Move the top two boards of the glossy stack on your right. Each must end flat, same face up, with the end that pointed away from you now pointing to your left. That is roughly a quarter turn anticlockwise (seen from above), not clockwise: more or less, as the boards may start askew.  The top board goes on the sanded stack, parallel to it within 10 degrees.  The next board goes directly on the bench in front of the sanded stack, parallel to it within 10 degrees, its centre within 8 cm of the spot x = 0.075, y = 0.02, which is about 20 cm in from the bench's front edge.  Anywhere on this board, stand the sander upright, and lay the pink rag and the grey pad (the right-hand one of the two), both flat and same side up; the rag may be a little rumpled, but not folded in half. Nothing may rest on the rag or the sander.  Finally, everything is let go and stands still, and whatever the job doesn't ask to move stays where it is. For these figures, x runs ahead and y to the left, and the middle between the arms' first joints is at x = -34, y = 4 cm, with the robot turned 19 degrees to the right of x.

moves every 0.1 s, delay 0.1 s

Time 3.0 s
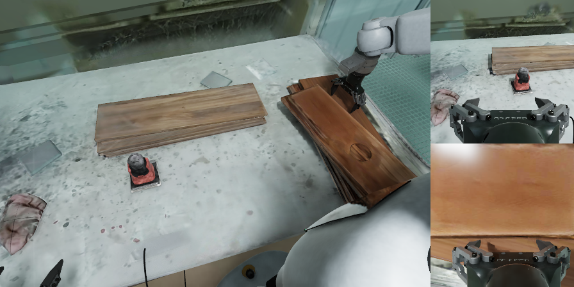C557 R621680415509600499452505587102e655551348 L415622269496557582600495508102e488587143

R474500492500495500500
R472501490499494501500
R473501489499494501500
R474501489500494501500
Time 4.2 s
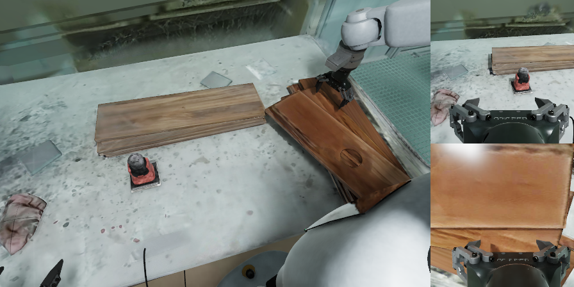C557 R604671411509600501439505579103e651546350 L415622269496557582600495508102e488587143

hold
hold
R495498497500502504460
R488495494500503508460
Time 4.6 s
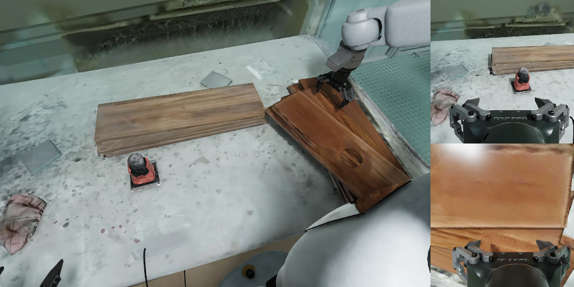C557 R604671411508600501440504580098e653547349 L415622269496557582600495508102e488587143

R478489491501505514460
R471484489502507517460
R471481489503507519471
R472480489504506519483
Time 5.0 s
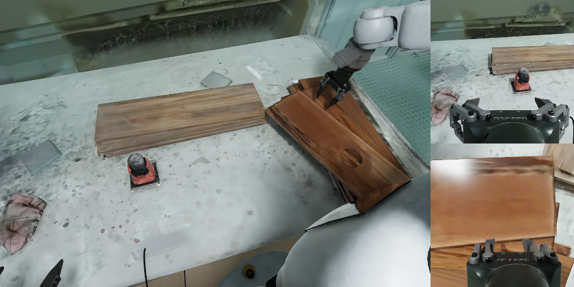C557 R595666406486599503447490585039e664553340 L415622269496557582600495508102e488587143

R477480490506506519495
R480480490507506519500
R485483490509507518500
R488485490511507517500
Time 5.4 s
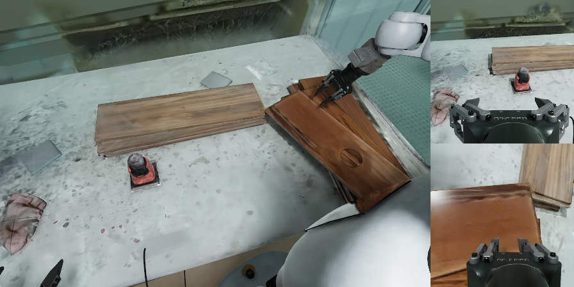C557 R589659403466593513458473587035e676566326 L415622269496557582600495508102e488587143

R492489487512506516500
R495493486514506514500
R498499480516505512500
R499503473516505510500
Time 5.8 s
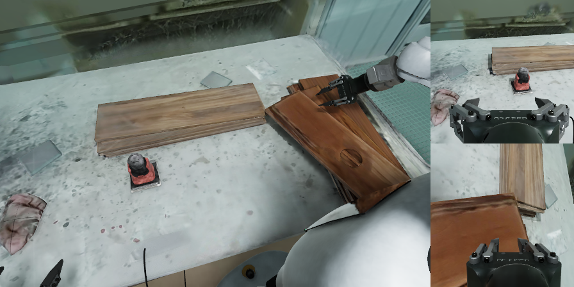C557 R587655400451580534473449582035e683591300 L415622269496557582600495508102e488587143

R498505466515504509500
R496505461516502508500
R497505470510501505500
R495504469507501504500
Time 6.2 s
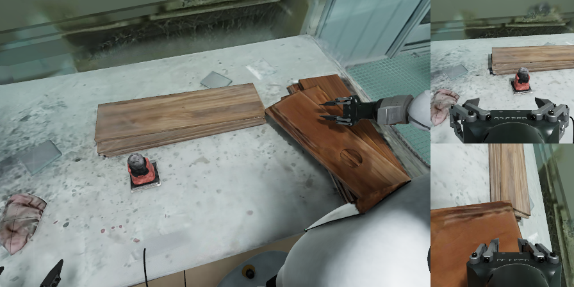C557 R587657387444563554484429568035e680602267 L415622269496557582600495508102e488587143

R494497469510501505500
R493501459509501507500
R494499460509502506500
R495497461509502506500
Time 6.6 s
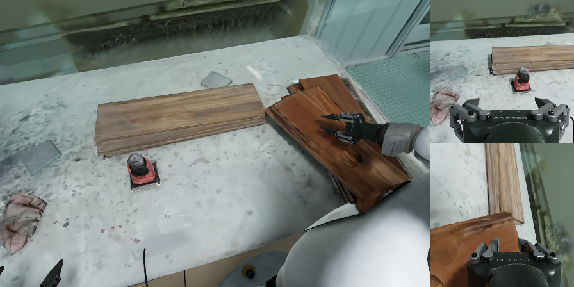C557 R585655376441551563490418557035e675600249 L415622269496557582600495508102e488587143

R495495461509502507500
R498498473505502505500
R501499472505503504500
R502494469509504505500
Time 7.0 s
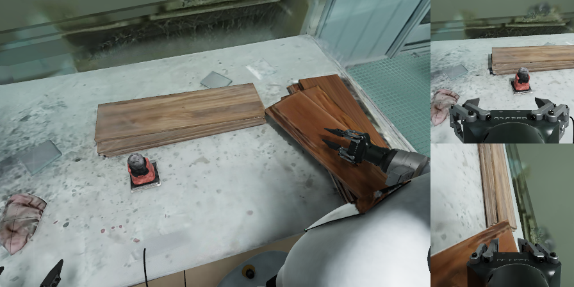C557 R583651363439536571497410544035e666593229 L415622269496557582600495508102e488587143

R504499461508505506500
R504502475504503503500
R507508476505505502500e498481492
R508506471510507501500e499482494
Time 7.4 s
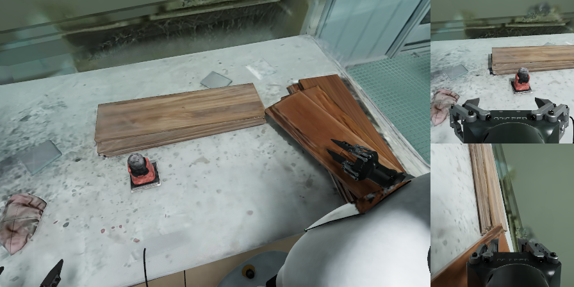C557 R585649352441525577505406535035e659587219 L415622269496557582600495508102e488587143

R507515464508506501500
R507521470508508499500
R508529474509510496500e492514497
R505526481507508497500e504515507
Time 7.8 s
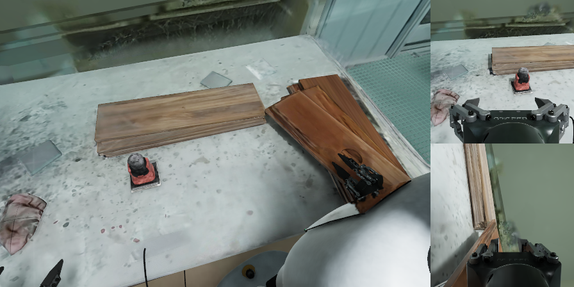C557 R589654340453512587506402517035e655586215 L415622269496557582600495508102e488587143

R497528486505505496500
R497527493506506495500
R497526495505507496500e499528510
R498522497503506496500e510523517
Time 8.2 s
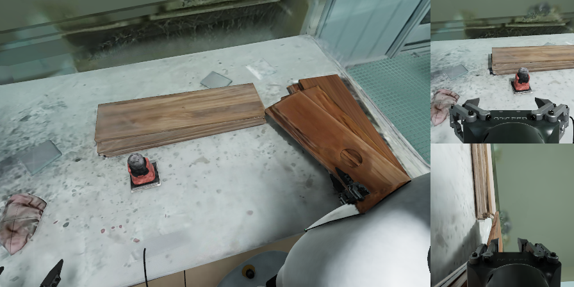C557 R589662336460508591502400509035e653593216 L415622269496557582600495508102e488587143

R495515496502502497500
R497512499502502498500
R498511501502502498500e507513513
R498509501e512512517
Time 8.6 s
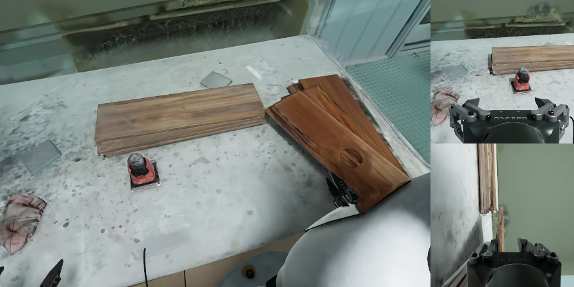C557 R588668335465506594498400505035e654600220 L415622269496557582600495508102e488587143

R496507499501500499500
R498507500
R498507500501502499500e503508508
R499506501e504508509
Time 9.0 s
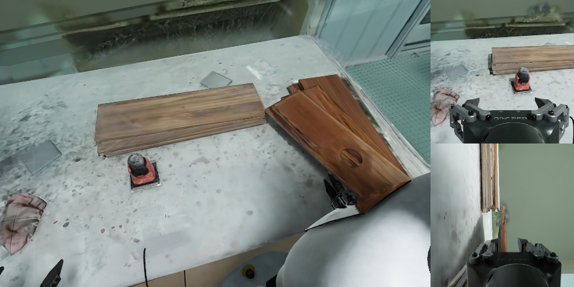C557 R587671336468505595496400504035e656604224 L415622269496557582600495508102e488587143

R497506500500501499500
R499504500
R499502500
Re503501504
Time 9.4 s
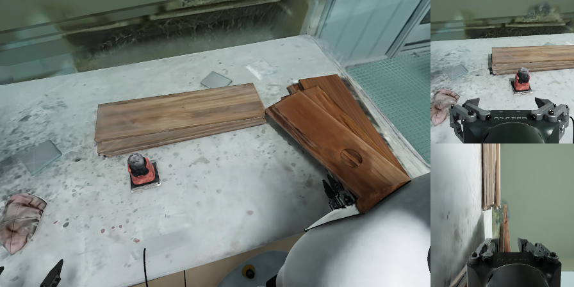C557 R587672336469505595495400503035e656605225 L415622269496557582600495508102e488587143

hold
R498500499
hold
hold
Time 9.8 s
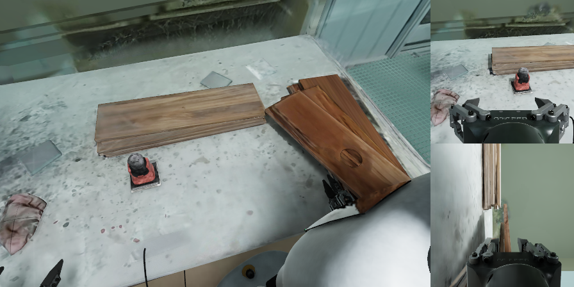C557 R587672336469505595495400504035e657606225 L415622269496557582600495508102e488587143

R509500501501503500500
R518500503501507500500
R515502503500505499500
R515501503500505499500
R517501503500506499500
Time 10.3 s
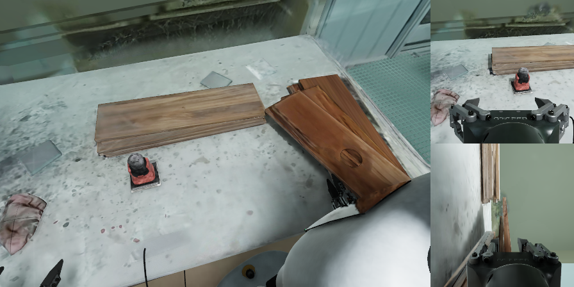C557 R591672337475504597496400503035e655606224 L415622269496557582600495508102e488587143

R517501503500506499500e501499500
R511501502500503500500e504499503
R507500501500502500500
R508500502499503500500
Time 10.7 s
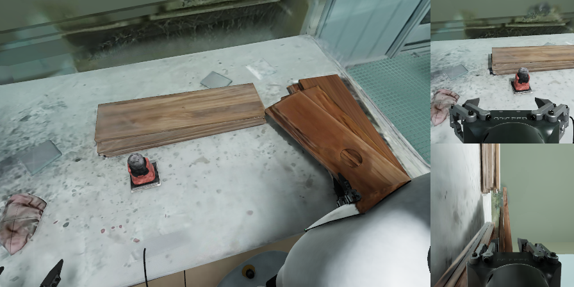C557 R596672338481504598496400503035e655606223 L415622269496557582600495508102e488587143

R509500502500503500500
R508500502500503499500
R508500502
R508500502500503500500
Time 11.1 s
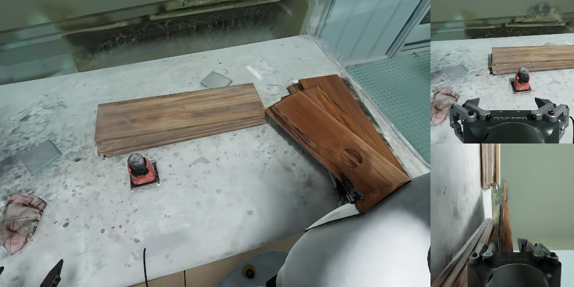C557 R599672338484505599496400504035e654605223 L415622269496557582600495508102e488587143

R508500502
R506500501e503501503
R504500501e505501504
hold
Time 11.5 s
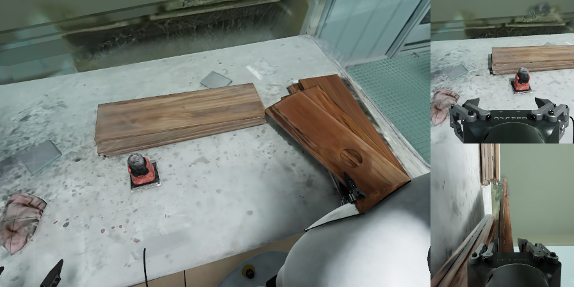C557 R601672338486504599496400504035e654605222 L415622269496557582600495508102e488587143

hold
hold
hold
hold
hold
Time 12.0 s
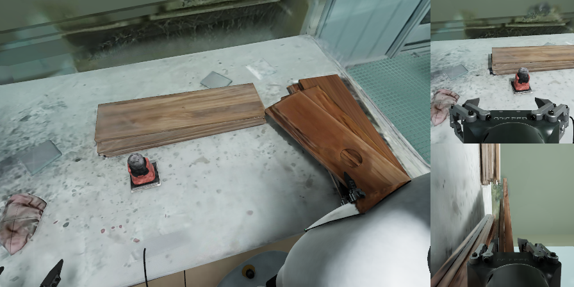C557 R601672338486504599496400504035e654605223 L415622269496557582600495508102e488587143

hold
R500500501500501500465
R500500501500501500465
R500500500500500500476
R500500500500500500486
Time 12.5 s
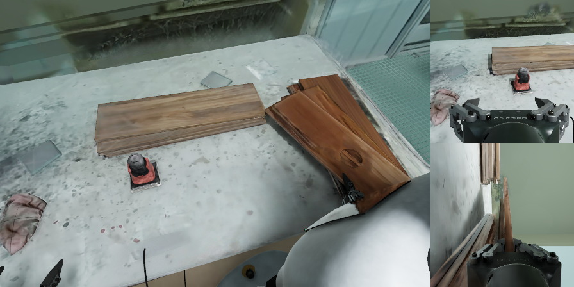C557 R601672339487504599496400504015e654605223 L415622269496557582600495508102e488587143

R500500500500500500486
R500500500500500500486
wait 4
R500493500
R500487500
R499475503
R497465507
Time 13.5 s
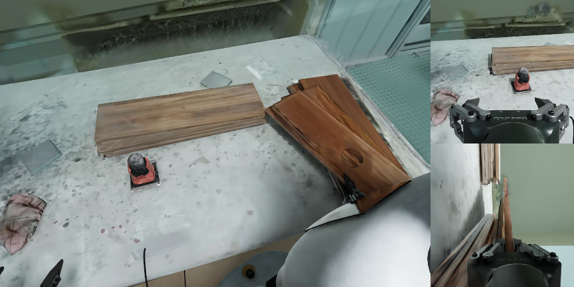C557 R601670338487506599496400506015e655603223 L415622269496557582600495508102e488587143

R495456510
R492450512504500500490
R494462510504500500490e501488495
R497478506504499500490e497495495
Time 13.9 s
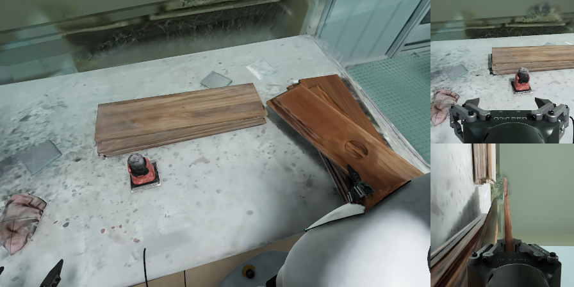C557 R600659340488508599495400508015e658596222 L415622269496557582600495508102e488587143

R499489503503500500490
R499490504504500500490
R499489504504499500490
R498489504504499500490
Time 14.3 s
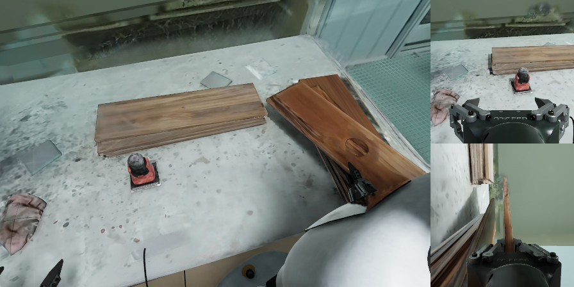C557 R600658341488508599496400508015e658595221 L415622269496557582600495508102e488587143

R499491503
R499494502
R500496501
R500498501
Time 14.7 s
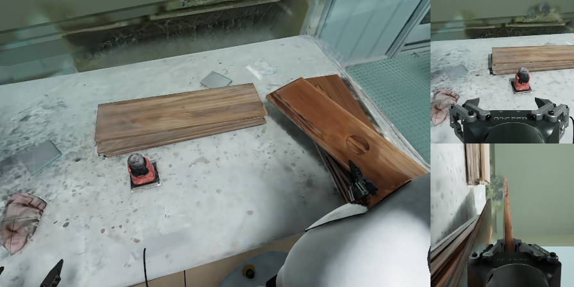C557 R600656341487506599496400505015e658595221 L415622269496557582600495508102e488587143

hold
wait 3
R489500506499496500490
R479500511498493500490
R470499516497490501490
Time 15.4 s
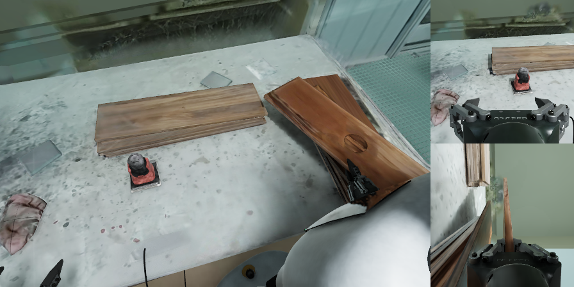C557 R596656344482507598495400506015e659597223 L415622269496557582600495508102e488587143

R467499517497489502490e505511512
R465499517497488502490e503513510
R481498512499494501490
R481498512499495501490
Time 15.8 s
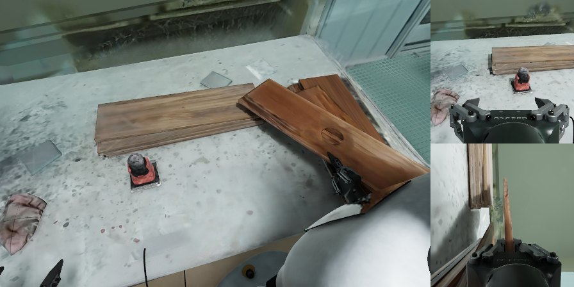C557 R584656349469510595496400509015e662601228 L415622269496557582600495508102e488587143

R472500514497492501490
R464499516497489502490
R477496510499493502490e498512507
R478498510499494501490e496514506
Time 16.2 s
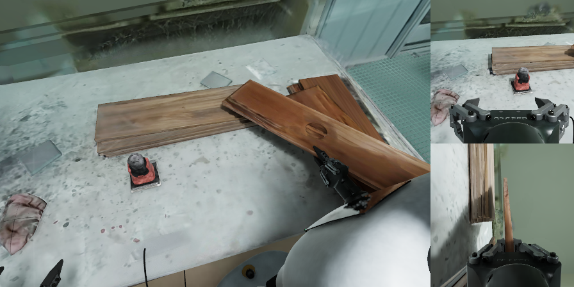C557 R574656355459512590496401511015e664606234 L415622269496557582600495508102e488587143

R473501514497493501490
R465499517498491502490
R477495510499494502490
R477497510498494501490
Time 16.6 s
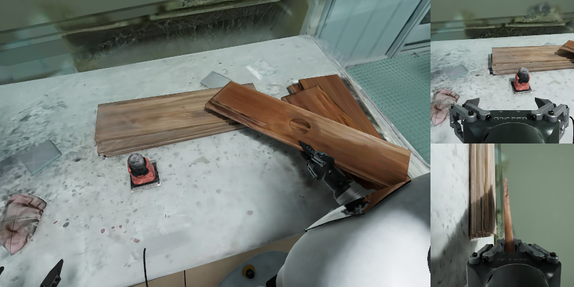C557 R563656360450514586496401513015e663613240 L415622269496557582600495508102e488587143

R471501512497493501490
R463498514498491502490
R477498509499494502490
R478502509498494501490
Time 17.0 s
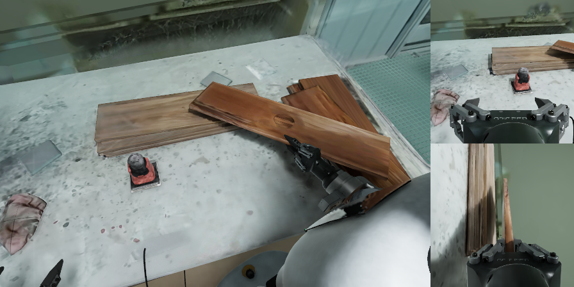C557 R552656364442515580495401515015e663620248 L415622269496557582600495508102e488587143

R471503511497493501490
R463500513497491501490
R476498509499495501490
R477500509499495501490
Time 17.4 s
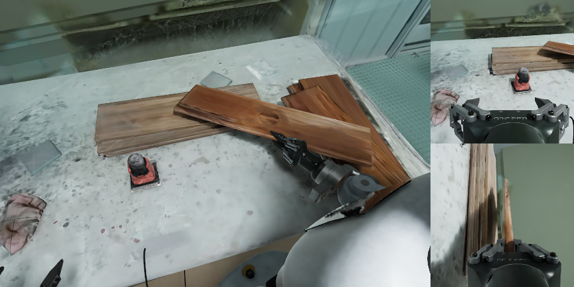C557 R542656369434517574495402517016e661627257 L415622269496557582600495508102e488587143

R471503511497493501490e492517529
R463501513497491502490e489520536
R476499509499495501490
R477500509498495501490
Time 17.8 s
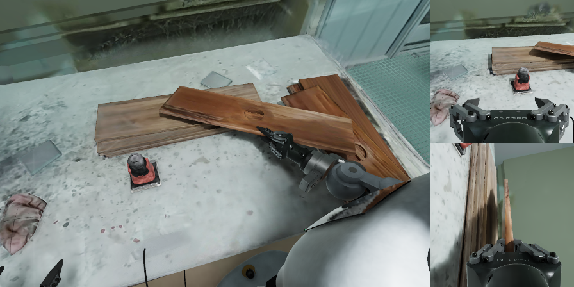C557 R531656373428517567494402519016e657633267 L415622269496557582600495508102e488587143

R471503511497493501490
R463500513497492502490
R476499509498495501490
R476500509498495501490
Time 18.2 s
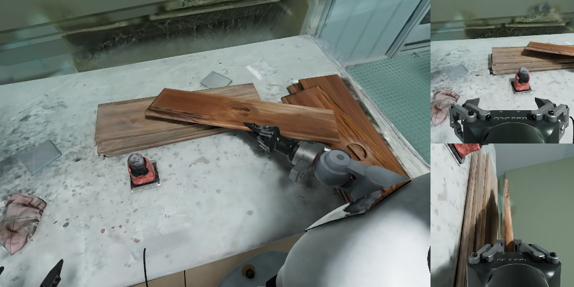C557 R520657378423518561493402521016e652639276 L415622269496557582600495508102e488587143

R470502510497493501490
R463500513497492502490
R476498509498496502490
R476500509498496501490
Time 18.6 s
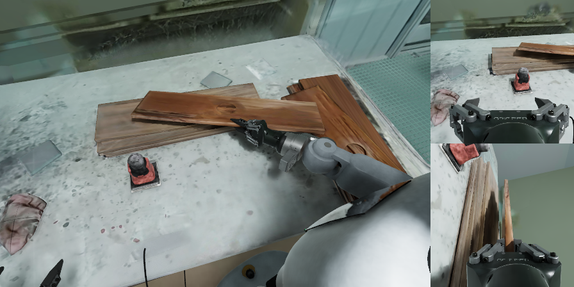C557 R509657382418519553492403522016e645643285 L415622269496557582600495508102e488587143

R469502510497493501490
R461500512497491502490
R475498509498495501490
R476500509498496501490
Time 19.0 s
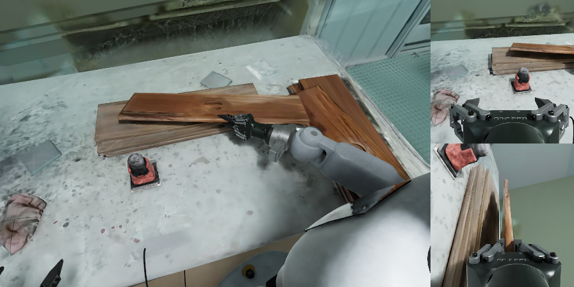C557 R498657386413519546491403524016e637647294 L415622269496557582600495508102e488587143

R469501510497494501490
R461499512497492502490
R475497509498495502490
R476499509497495501490e482500523
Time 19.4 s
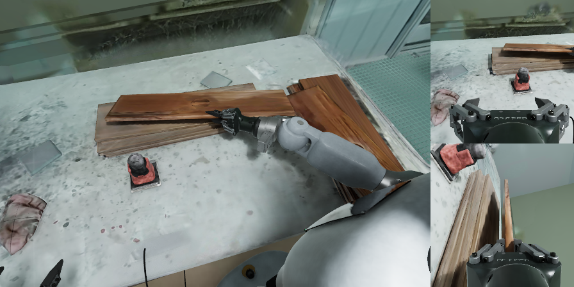C557 R487657390410519539490404525016e629648303 L415622269496557582600495508102e488587143

R469502510497493501490
R462499512497492502490
R475497509498495502490
R479502507498496501490
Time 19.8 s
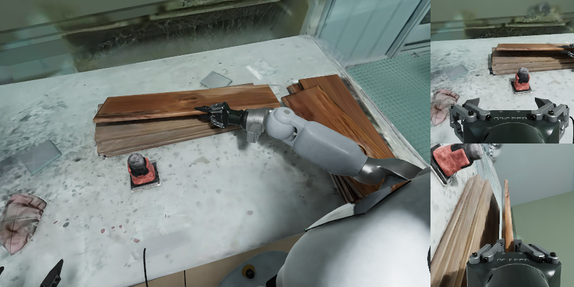C557 R477658395407520531489404526016e620648312 L415622269496557582600495508102e488587143

R479506506497495501490
R477504506497495502490
R480500506498496502490
R485500504498497501490
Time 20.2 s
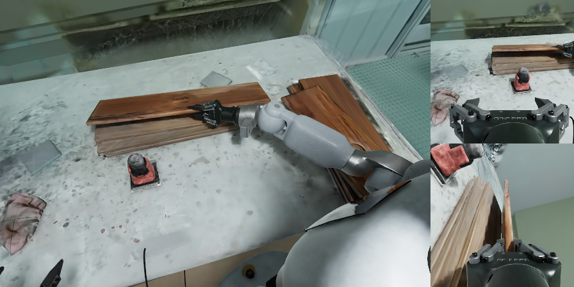C557 R470661398406520526487405527016e614647317 L415622269496557582600495508102e488587143

R491502500
R495504497
R496506496e502497505
R496507496e502497505
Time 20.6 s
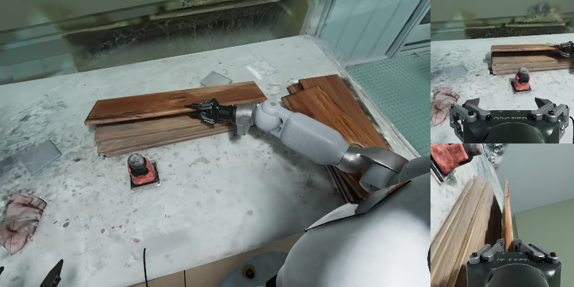C557 R468662399405519525488404527016e611646319 L415622269496557582600495508102e488587143

R497507496
R498508496
R498509496
R498510497
